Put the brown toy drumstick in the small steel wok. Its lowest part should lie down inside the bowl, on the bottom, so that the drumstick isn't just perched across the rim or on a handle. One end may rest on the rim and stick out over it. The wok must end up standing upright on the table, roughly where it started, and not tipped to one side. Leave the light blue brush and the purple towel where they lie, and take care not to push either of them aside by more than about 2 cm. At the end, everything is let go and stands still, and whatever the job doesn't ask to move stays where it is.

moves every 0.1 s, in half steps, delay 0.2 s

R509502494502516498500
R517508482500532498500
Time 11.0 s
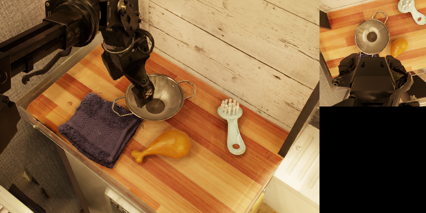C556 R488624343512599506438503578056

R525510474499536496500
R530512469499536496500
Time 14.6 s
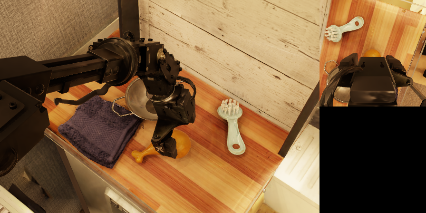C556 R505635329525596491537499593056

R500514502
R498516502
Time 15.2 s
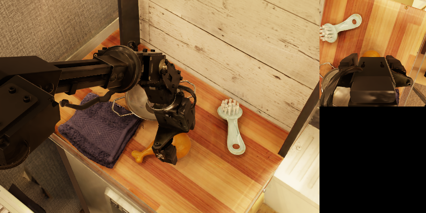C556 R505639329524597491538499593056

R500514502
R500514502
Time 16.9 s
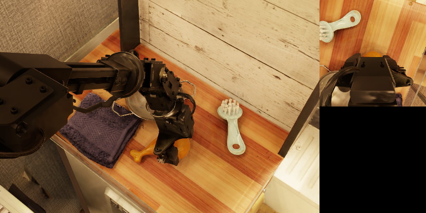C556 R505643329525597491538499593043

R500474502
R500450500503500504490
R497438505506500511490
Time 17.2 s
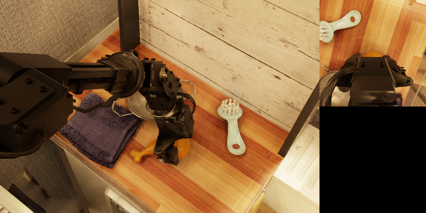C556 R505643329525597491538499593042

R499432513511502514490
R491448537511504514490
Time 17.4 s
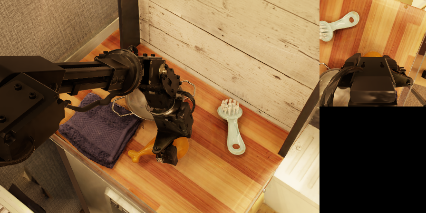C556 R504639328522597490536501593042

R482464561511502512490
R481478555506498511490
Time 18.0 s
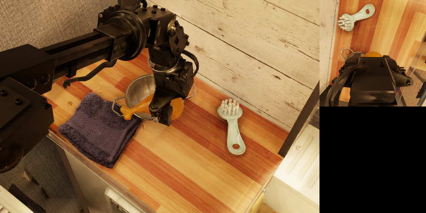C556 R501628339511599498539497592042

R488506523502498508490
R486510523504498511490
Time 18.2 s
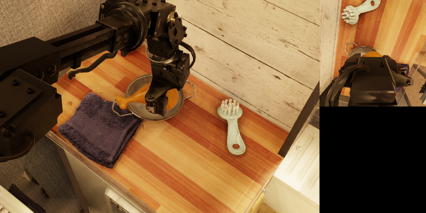C556 R500628343507600500539497592042

R488508523504498511490
R490506520504498509490
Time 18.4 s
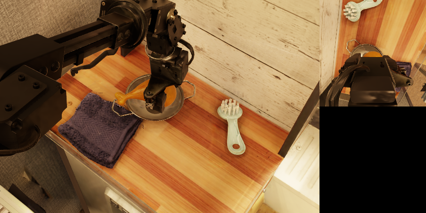C556 R499629344505600501539497592042

R491504516504498507490
R494506511504500507490
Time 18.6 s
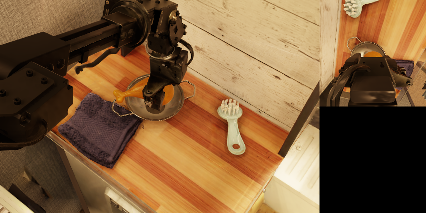C556 R498630346502600502539497592042

R494510509504498507490
R496512509504498507490
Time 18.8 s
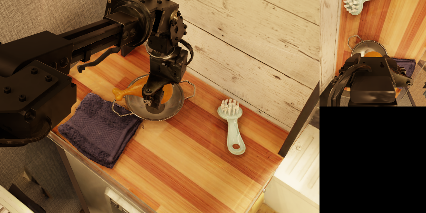C556 R498631347500600503539498592042

R498510509504500507490
R500506508
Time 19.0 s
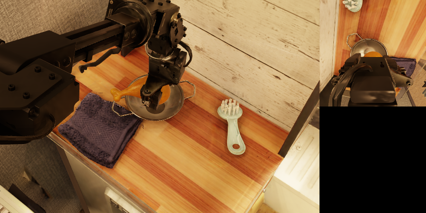C556 R497632347497600503538498592042

R499502506
R499500506
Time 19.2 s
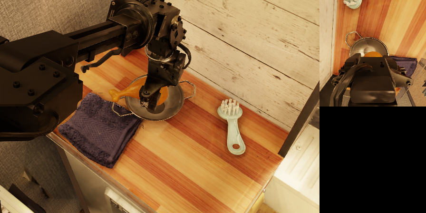C556 R496633348495600503538499593042

R499498506
R499498506
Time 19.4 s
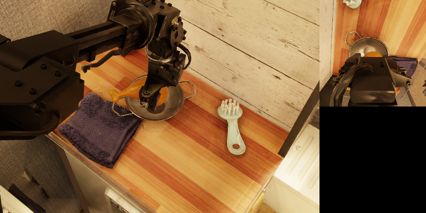C556 R496633348495600503538499593042

R499498506
R501498504
hold
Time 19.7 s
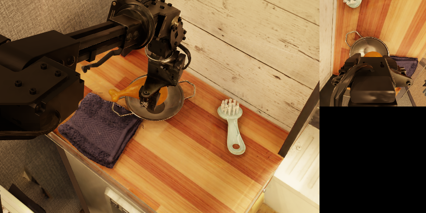C556 R496633348495600503538499593042

hold
hold
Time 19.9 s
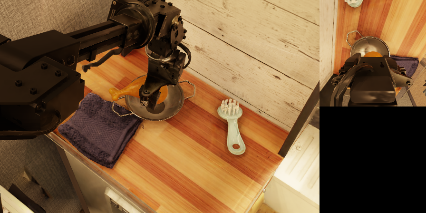C556 R496633348495600504538498593042

R502506502
R500512502
R501516504
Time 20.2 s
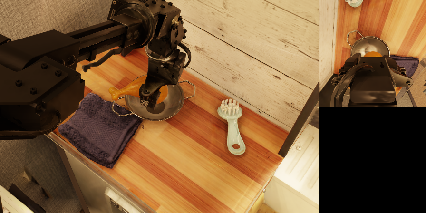C556 R496633349495600504538498593042

R502514502
R500516502
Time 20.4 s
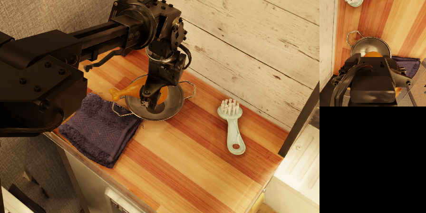C556 R496634349495600504538498593042

R500510500
R500510498
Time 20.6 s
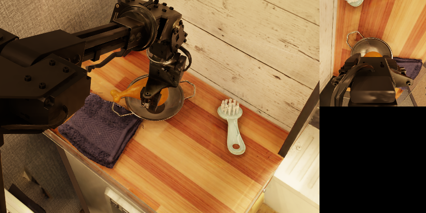C556 R497636349495600504538498593042

R498512500
R500518498
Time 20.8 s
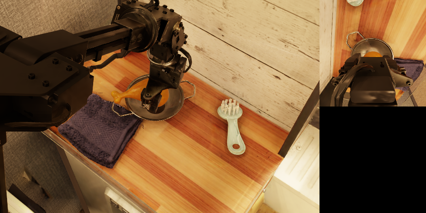C556 R497637350495600504538498593042

R500518498
R497512496
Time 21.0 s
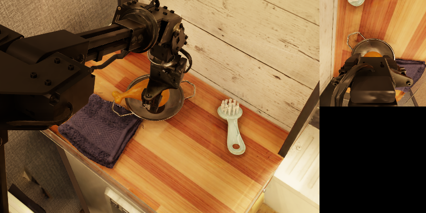C556 R497638350495600505538497593042

R497506496
R497504496
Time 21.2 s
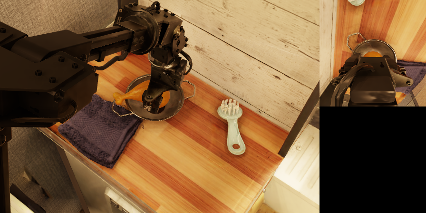C556 R497639350495600505538497593042

R497504495
R497504495
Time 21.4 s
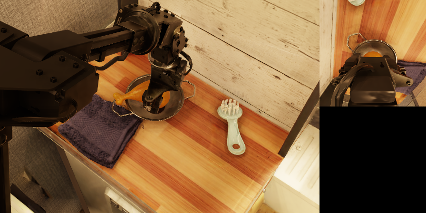C556 R497639350495600505538497593042

R497502495
hold
hold
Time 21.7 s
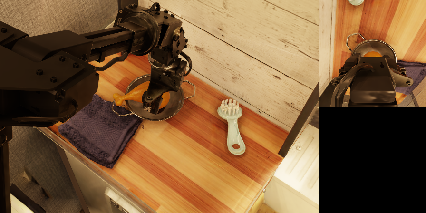C556 R497639350495600505538497593042

hold
hold
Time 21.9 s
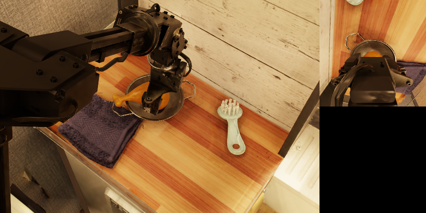C556 R497640350495600505538498593042

hold
R500500500500500502514
R500500502500500502511
R502500500498500500508
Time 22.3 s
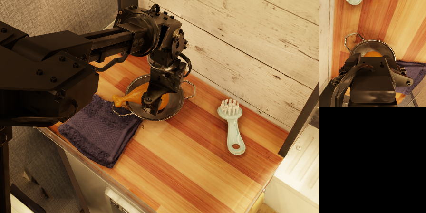C556 R497640350495600505538498593043

hold
hold
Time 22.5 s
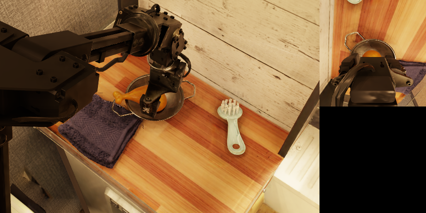C556 R496640350494600505537498593052

hold
R502486500
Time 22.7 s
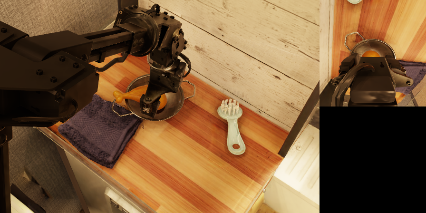C556 R496640350494600505537498593052

R502468500
R500448502
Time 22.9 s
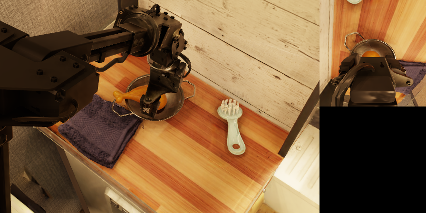C556 R496640350494600504537498593052

R503432504
R506430507
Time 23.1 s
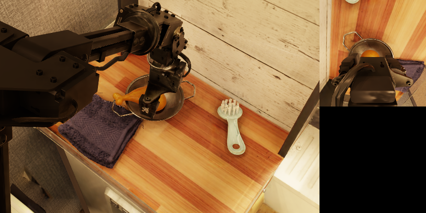C556 R496638349492600502537501593052

R503440505
R503464504
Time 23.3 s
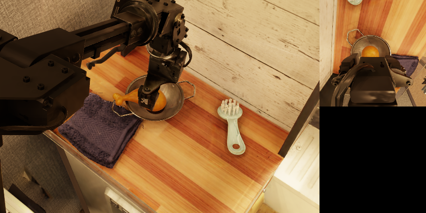C556 R496632349492600502537501593052

R502482502
R502492500
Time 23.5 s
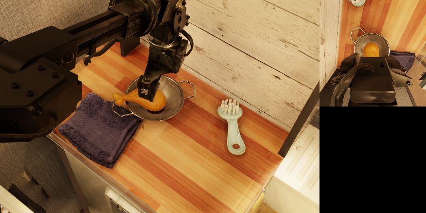C556 R496627350492600503537500593052

R502492502
R502492500
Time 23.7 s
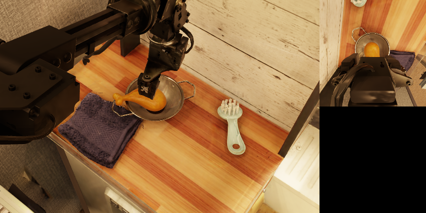C556 R496627350492600504537500593052

R502492500
R502492502
R502496502
hold
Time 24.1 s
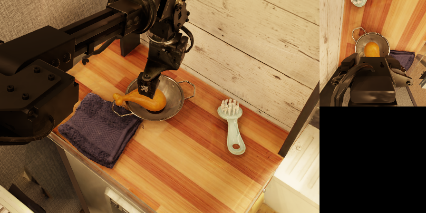C556 R496626350492600504537499593052

hold
hold
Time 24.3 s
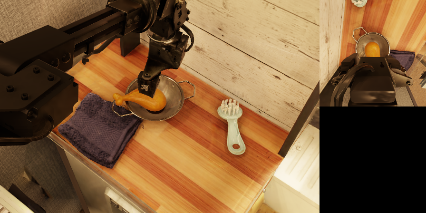C556 R496626350492600504537499593052

hold
hold
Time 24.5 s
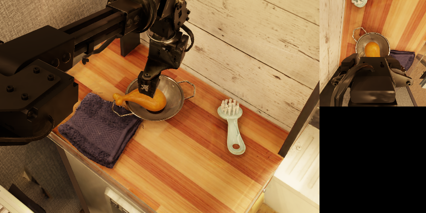C556 R496626350493600504537499593052

hold
hold
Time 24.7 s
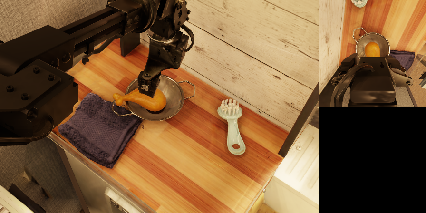C556 R496626350493600504537499593052

hold
hold
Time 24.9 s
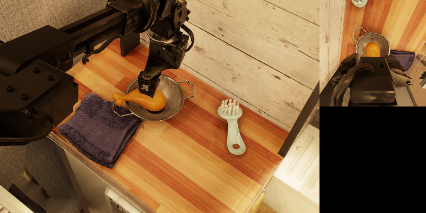C556 R496626350493600504537499593052

hold
hold
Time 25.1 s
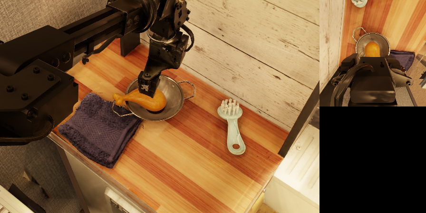C556 R496626350493600504537499593052

hold
hold
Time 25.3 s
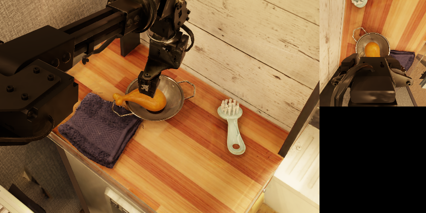C556 R496626350493600504537499593052

done
